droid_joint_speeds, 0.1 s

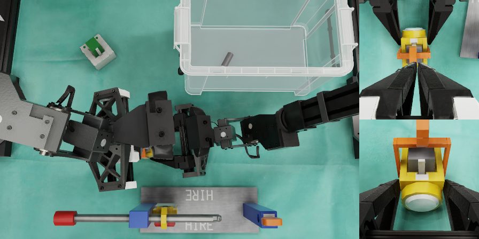R joints 7 35 32 1 -46 0, -67 57 30, -11 93 -34, 99 12 0, 42. L joints -14 -2 23 8 50 -25, -77 79 158, 2 -34 -94, -99 -11 2, 0. Camera -132 2 687, 19 1 -98, 1 -100 -1

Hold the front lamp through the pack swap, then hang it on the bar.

[0.01, 0.02, 0.01, 0.00, -0.04, 0.00, 0.53, 0.02, 0.05, -0.01, 0.00, -0.03, 0.02, 1.00]
